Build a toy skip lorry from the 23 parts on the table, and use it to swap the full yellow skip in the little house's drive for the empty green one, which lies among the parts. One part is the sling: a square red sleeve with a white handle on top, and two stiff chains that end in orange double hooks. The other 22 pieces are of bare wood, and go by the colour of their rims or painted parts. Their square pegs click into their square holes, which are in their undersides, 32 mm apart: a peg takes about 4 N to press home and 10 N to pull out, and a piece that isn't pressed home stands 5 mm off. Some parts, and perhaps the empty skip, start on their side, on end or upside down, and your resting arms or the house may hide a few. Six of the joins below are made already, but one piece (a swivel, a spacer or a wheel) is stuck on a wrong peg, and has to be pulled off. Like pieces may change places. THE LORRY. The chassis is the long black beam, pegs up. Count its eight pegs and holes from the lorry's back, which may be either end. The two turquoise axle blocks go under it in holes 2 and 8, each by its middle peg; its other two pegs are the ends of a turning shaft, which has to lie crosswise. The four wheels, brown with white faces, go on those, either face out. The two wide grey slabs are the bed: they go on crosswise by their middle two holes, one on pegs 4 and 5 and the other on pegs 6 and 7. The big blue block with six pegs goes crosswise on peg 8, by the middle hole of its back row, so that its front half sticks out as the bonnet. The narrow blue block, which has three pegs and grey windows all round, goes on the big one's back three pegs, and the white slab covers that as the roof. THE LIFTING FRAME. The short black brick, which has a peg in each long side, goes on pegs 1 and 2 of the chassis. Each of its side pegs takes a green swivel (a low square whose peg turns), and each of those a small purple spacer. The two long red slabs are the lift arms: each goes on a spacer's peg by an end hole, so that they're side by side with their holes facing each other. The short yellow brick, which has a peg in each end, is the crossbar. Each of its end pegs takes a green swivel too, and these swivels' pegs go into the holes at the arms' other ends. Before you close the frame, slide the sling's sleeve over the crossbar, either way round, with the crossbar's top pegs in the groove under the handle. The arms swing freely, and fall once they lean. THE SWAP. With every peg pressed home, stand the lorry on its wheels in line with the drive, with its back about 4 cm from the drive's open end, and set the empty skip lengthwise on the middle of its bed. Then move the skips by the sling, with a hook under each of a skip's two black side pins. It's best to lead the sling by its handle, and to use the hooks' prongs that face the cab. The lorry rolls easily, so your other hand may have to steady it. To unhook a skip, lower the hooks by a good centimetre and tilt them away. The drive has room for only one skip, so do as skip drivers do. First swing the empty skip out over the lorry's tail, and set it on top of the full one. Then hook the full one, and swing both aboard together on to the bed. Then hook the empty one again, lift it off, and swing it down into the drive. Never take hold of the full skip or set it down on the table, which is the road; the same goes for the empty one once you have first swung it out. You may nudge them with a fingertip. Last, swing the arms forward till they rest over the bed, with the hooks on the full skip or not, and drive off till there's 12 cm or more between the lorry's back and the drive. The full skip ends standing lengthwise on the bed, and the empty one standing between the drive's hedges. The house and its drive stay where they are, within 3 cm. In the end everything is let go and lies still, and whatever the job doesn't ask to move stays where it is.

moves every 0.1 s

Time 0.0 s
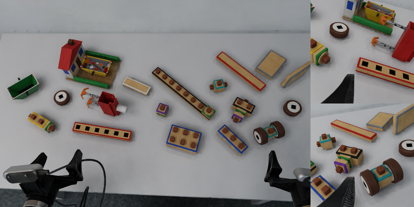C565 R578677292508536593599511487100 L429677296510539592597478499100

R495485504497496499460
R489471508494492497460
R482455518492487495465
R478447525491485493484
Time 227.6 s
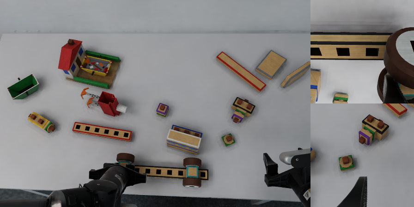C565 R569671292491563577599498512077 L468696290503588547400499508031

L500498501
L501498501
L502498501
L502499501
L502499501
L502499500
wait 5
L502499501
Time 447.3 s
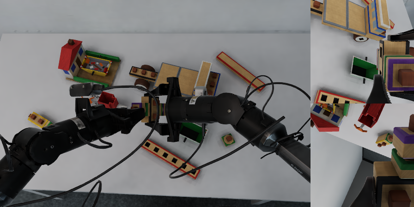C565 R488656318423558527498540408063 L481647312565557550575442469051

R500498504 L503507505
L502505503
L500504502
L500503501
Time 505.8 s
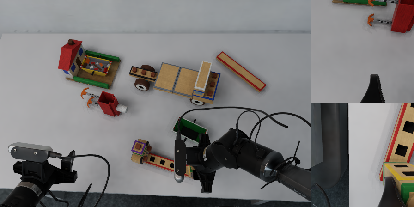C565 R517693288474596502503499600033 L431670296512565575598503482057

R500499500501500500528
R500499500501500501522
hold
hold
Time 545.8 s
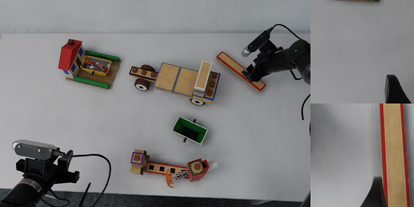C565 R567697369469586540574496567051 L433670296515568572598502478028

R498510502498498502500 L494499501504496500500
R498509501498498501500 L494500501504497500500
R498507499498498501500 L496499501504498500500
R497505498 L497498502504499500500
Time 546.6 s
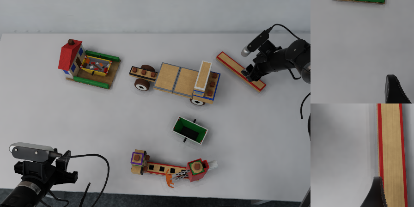C565 R567699370469586539573496568051 L432671295513566574598502482028

R498503497 L499499501
R498503497 L500499501
R499502498
hold
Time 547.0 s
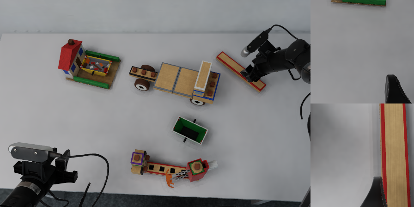C565 R567699370468587538573497568051 L432670296512565575598502482028

hold
hold
R496509502
R493515504
R491518505
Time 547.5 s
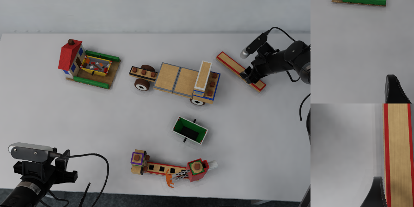C565 R566702370467587537573499568051 L432670296512565575598502482028

R493512506
R493509507
R493508507
R493508508
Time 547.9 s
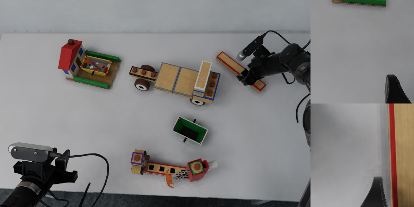C565 R565707370467587536573500568051 L432670296512565575598502482028

R495504507
R495503507
R495502508
R495504509
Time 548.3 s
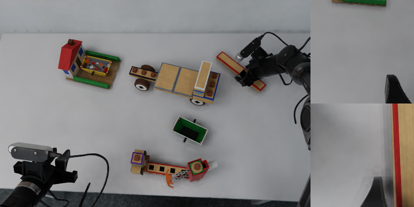C565 R564709371467587536573500568051 L432670296512565575598502482028

R494504508
R495502507502500500460
R496499507502500500460
R497498506502499499465
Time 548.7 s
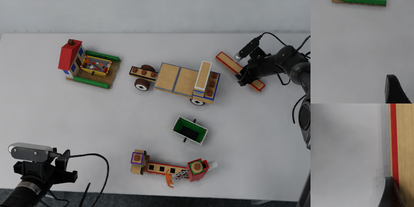C565 R563710372467587536573500568031 L432670296512565575598502482028

R497498504502499499470
R497498503502500499470
R497498503502499499470
R498499503
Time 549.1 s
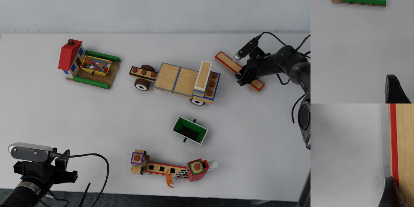C565 R563710372467587536573500568031 L432670296512565575598502482028

R499499503
R500499503
R500499502
hold
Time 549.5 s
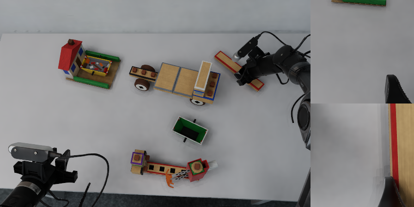C565 R563710373467587537573498569031 L432670296512565575598502482028

hold
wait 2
R500491500
R500483499 L501500501
R496470499501499501490 L501496499501500499500
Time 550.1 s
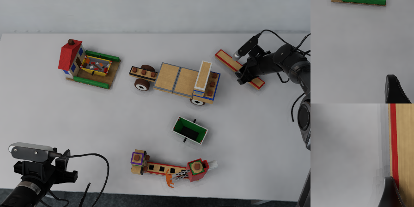C565 R563708374468587538573497569031 L432671296513565575598502482028

R492459499503498501490 L502491498502499497500
R490458498504498501490 L501489498502499497500
R488457497505497501490 L502486496503498496500
R486457495505497502490 L502485494503498495500
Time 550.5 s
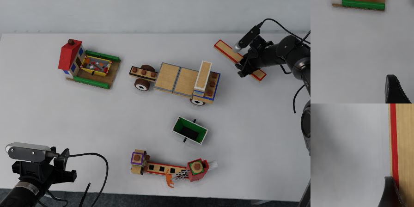C565 R560695375466584543571493570031 L432667296513563576599500483028

R486455495506496502490 L503485493503498494500
R489466495504497501490 L503489494502499495500
R489465494504497501490 L503489494502499495500
R488463492504497502490 L503487493503499495500
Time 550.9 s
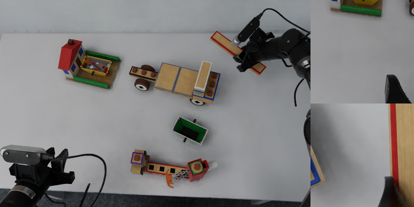C565 R556684374464581546568489572031 L433664294515560578599496484028

R486457491505497502490 L503485492503498494500
R489465492504498501490 L503489493502499495500
R486467488503497501490 L504491494500499494540
R482468484503496501490 L506492494499499493540
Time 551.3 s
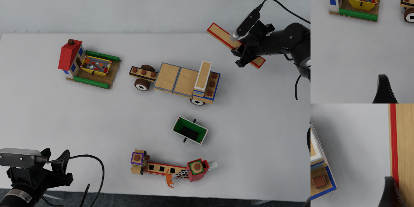C565 R552673373462578550566485574031 L434661293517558579599490486053

R478464481504495501490 L507492493498498491538
R483472485502497501490 L506494494498499493519
R482477481501497501490 L508496495496498491507
R479479477500496501490 L509498496494497489500
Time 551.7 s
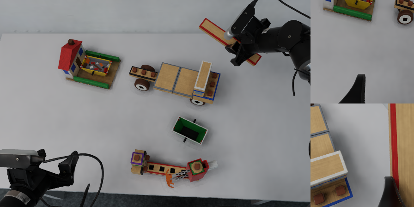C565 R545664369459575552562481576031 L435659292521559578598482488081

R474476473501495501490 L512499496492497488500
R480483478500496501490 L509500497493498490500
R480486476499496501490 L510501497492498490500
R478488472498495501490 L512502497490497488500
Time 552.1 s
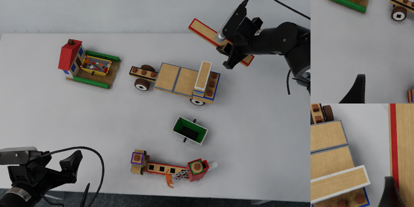C565 R537657363456573552558479579031 L438659291525563574595471493081

R476487470498495501490 L513503498490497488500
R475487467498495501490 L515504498488497487500
R475488465498495501490 L516504498487496486500
R480491469498495501490 L514503498488496488500
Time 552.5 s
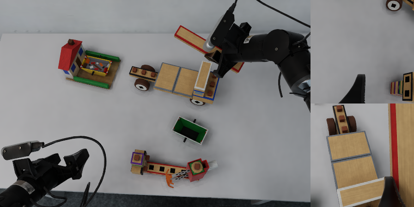C565 R528652354451572549553479583031 L443660291531568566591458501081

R480492468498495501490 L514503498488496487500
R479493465498495500490 L516504499486496487500
R483495470497496500490 L514503498488497489500
R484495469497496500490 L515503498487496488500
